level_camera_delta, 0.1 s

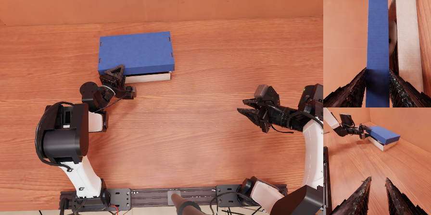R 251 680 236, -73 52 45, 54 3 84, 29. L -161 783 415, 43 18 88, 1 98 -21, 43. Camera 885, -1 95 33, 100 1 0

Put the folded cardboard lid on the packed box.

R510479510504507500501 L507502497500503500495
